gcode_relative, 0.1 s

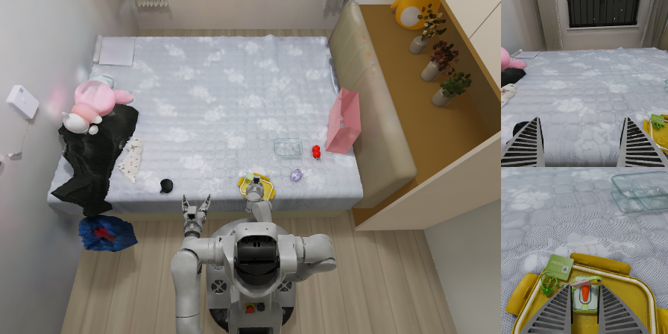R 484 -34 32, 63 -10 -77, -15 -99 0, 38. L 328 282 235, 92 5 -40, 3 -100 -4, 119. Camera -153 39 1501, 46 -2 -89, -2 -100 2

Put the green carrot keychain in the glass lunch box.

T1 G91 G1 X0.0 Y0.0 Z0.0 A-0.2 B0.1 C0.1 S31.2
